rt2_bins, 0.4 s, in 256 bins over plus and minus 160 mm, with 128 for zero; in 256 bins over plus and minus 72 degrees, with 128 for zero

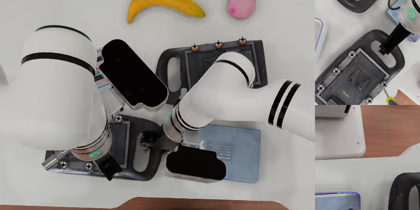R 257 65 43, -14 35 -93, 9 93 34, 34. L 211 139 219, -7 10 -99, -75 -66 -2, 19. Camera 139 9 800, 27 7 -96, 2 -100 -7

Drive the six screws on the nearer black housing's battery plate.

0 128 128 128 128 128 128 255 128 128 127 127 131 60 255
